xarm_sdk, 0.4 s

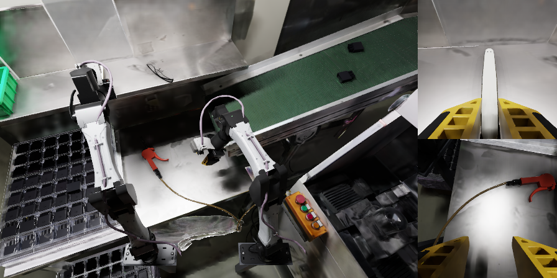R 323 29 223, -20 61 -77, 90 42 10, 44. L 501 398 442, 90 27 -34, 28 -96 0, 15. Camera -117 21 983, 57 -2 -82, -1 -100 2
right.set_servo_cartesian([323.2, 28.9, 223.3, 172.6, -39.4, 119.6])
right.set_gripper_position(397)
left.set_servo_cartesian([501.2, 397.9, 441.9, -180.0, -70.3, 16.5])
left.set_gripper_position(133)

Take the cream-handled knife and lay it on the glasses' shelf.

right.set_gripper_position(406)
left.set_servo_cartesian([511.2, 409.8, 431.2, -180.0, -70.1, 20.0])
left.set_gripper_position(0)
